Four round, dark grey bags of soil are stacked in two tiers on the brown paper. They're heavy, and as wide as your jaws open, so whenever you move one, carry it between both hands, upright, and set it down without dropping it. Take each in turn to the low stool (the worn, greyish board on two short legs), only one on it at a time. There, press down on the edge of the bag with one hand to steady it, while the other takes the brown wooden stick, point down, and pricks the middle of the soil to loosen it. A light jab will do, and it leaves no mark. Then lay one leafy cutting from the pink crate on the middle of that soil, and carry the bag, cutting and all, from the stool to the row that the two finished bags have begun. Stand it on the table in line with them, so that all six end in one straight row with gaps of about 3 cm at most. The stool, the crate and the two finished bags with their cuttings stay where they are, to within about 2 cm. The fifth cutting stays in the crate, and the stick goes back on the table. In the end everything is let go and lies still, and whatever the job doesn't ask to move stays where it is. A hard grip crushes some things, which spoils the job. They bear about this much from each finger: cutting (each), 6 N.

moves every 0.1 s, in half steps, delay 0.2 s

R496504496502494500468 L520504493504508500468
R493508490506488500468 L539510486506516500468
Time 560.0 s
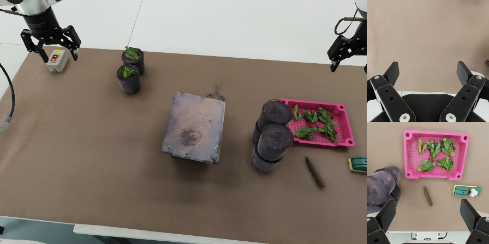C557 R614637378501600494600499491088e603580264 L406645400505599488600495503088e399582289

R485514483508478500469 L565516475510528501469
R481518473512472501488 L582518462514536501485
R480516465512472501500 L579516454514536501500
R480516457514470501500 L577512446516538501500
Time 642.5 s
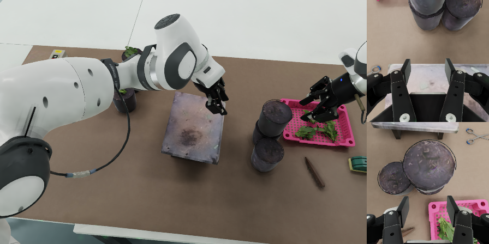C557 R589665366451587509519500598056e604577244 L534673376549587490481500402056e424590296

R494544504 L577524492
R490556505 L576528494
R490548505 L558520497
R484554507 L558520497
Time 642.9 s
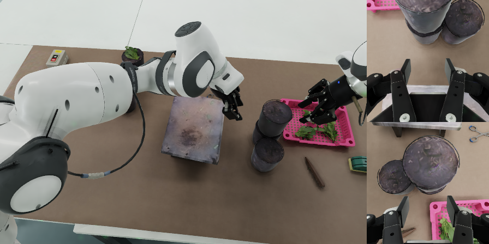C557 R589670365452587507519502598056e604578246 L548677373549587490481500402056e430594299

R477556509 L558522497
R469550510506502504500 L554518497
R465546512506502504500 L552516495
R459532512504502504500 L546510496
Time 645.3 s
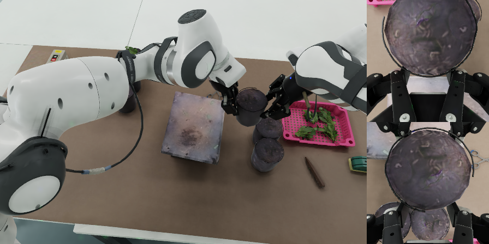C557 R557668370455589510519499598056e599578249 L540671374543590490481499402056e427592297

R366480501499500510500 L445464481499500484500
R362480501499500510500 L443462481501500484500
R360480501499500510500 L439462479501500484500
R350480500499500510500 L431462480501500484500
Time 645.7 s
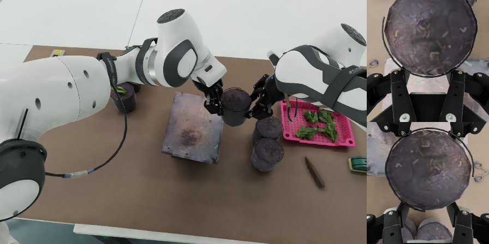C557 R547668370455589510519499598056e598578251 L529671375543590490481498402056e422588293

R366482499497500510500 L447462479501500486500
R362482497497500510500 L443462477499498486500
R360482497497500510500 L441462477499500486500
R352482498498500508500 L433462478499500484500
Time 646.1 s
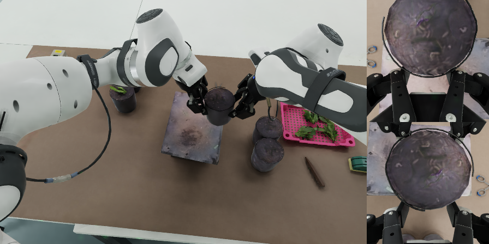C557 R533668371454588510519499598056e596579255 L515671375543590490481499402056e416585288

R372482497500500508500 L453462477499500484500
R388508496500500508500 L469486476499500484500
R406532495500500508500 L485510475501500484500
R422546494500502506500 L503524474501500484500
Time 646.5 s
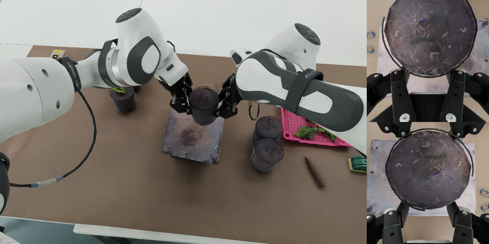C557 R521668372453588509518499598056e594580259 L504672376543590490481498402056e413583285

R434548494500502506500 L515528477501500484500
R442544495500504508500 L525520477501500484500
R450536497502504508500 L531514480501500484500
R464520494502504508500 L523498483499502484500
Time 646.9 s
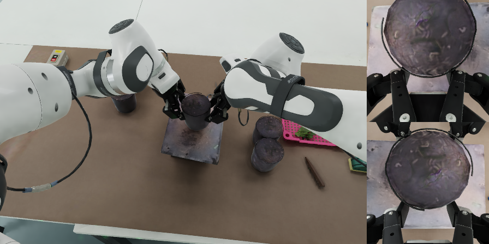C557 R518677372454589508518501598056e592581262 L500680375543590490481499402056e412582285

R475516489502502508500 L511498483499502486500
R483512485502502508500 L499496484499502488500
R491510483502500508500 L491496485499502488500
R495508484500500508500 L487496487499502488500
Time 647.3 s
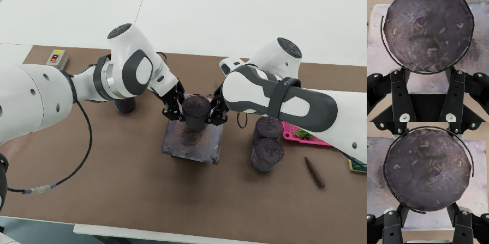C557 R518678372454588509519500598056e592581263 L500680376545589491482499402056e412582285

R499504484500500508500 L481496487499502490500
R501500484502502506500 L477496487499500490500
R503496482502502506500 L473496487498500492500
R509494482 L471494484498500492500
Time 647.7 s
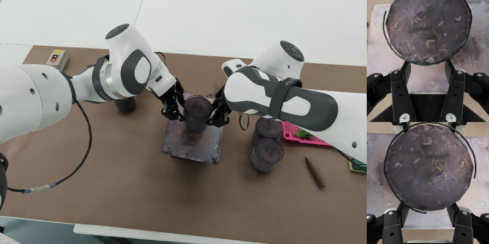C557 R519680372453588508518500598056e592581263 L499681376546588491481500402056e412582285

R511494483 L473494483498502492500
R509494482 L477492481498502492500
R507494484 L481492477498502492500
R505494486 L483492475498502492500
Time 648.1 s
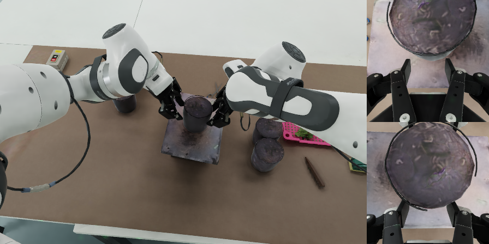C557 R520680371453588508518500598056e592581263 L497681378546588491482500402056e411582285

R505494488 L485492473496502492500
R505494490 L485492475496502492500
R502496492 L485490477498502494500
R498498496 L487490481
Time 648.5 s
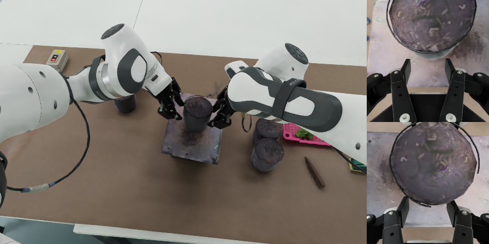C557 R521680370451587508519501598056e593580262 L497681377547588491481500402056e411582285

R496500498 L493490486
R494502502 L498494492
R496502504
R498502504 L502502502
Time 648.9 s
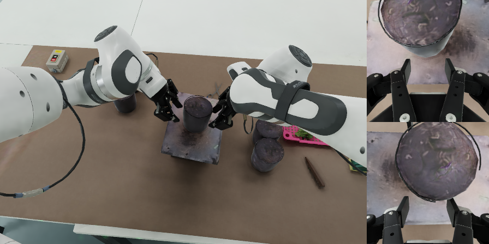C557 R521679369451587510519500598056e593580260 L495679374549587490481500402056e410581282

R498502504 L504504504
R498502504 L504504504
R498502504 L504504504
R498502504 L504504504
R498502504 L504504504
R498502504 L504504504
R498502504 L504504504
R498502504 L504504504
R506478502 L498484506
R512456501 L490464507
R537442488498504498500 L486446507
R560434469496510496500 L482432507500496500500
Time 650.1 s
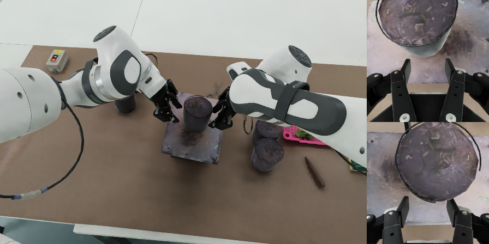C557 R521679369451587510520500598056e593580259 L495679374549587490481500402056e409581281

R568438460496514492500 L480434505
R583466444497520488500 L482438499500488502500
R592496431495524486500 L486444495500480504500
R600520423493528484500 L490448493500476504500
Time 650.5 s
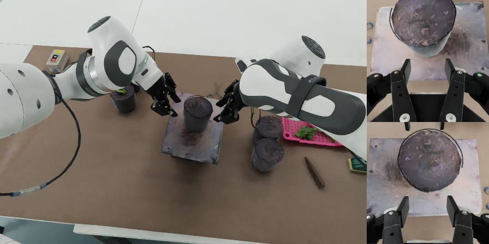C557 R526671370451586512523500597056e595579254 L493673376550586490481500402056e408581280

R583522438495522486500 L490460491502480504500
R585520442497524486500 L493466490502476506500
R589518445497526484500 L497470488502470506500
R599520441497530484500 L499472486504464506500
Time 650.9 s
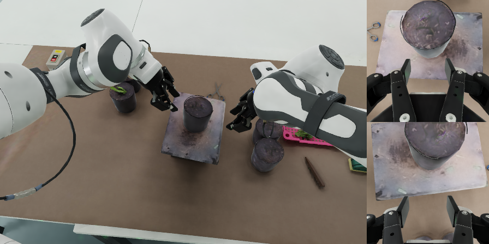C557 R536672362455588514533502594056e597578245 L493666376552585493489499401056e407580277

R583514450499524486500 L497478486506470506500
R587510449499524486500 L495478484506470508500
R595508449499526484500 L493476484506466508500
R605508448497530484500 L495474486506462508500
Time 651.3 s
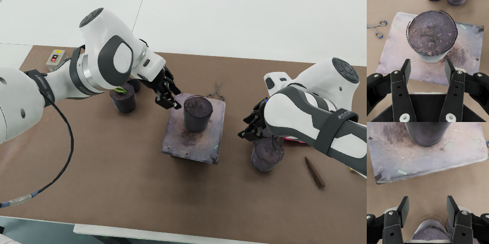C557 R546676356461590517544503590056e599578236 L496662376553585500504497400056e406579273

R589504455499524486500 L491478485506470508500
R591504453497526486500 L495484484506470508460
R595504451497528486500 L497490486506466508460
R607504448495530484500 L503492484508462508460
